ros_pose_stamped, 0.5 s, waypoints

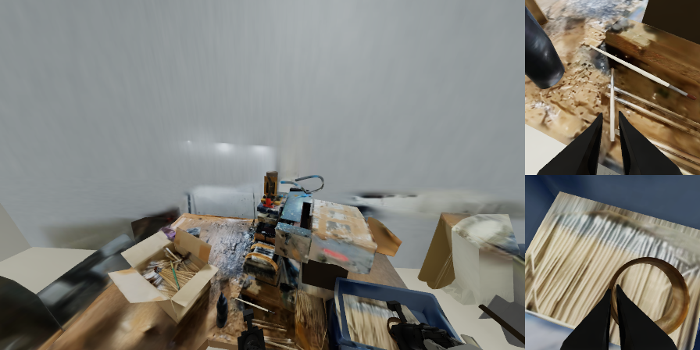R 499 -486 57, 49 5 -87, 10 -100 0, 8. L 524 116 18, 70 18 -69, 26 -97 1, 24. Base. Camera 145 58 885, 94 0 -33, 0 -100 0
right_pose: {position: {x: 0.4992, y: -0.4863, z: 0.0566}, orientation: {x: -0.965, y: -0.046, z: -0.256, w: 0.012}}
right_gripper: {position: 0.0079}
left_pose: {position: {x: 0.5238, y: 0.1161, z: 0.0180}, orientation: {x: -0.911, y: -0.121, z: -0.392, w: 0.047}}
left_gripper: {position: 0.0238}
base: {forward: 0.0000, left: 0.0000, turn_left: 0.000}

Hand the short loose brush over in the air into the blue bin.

right_pose: {position: {x: 0.4990, y: -0.4864, z: 0.0567}, orientation: {x: -0.966, y: -0.046, z: -0.256, w: 0.012}}
right_gripper: {position: 0.0000}
left_pose: {position: {x: 0.5231, y: 0.1161, z: 0.0181}, orientation: {x: -0.911, y: -0.121, z: -0.392, w: 0.048}}
left_gripper: {position: 0.0000}
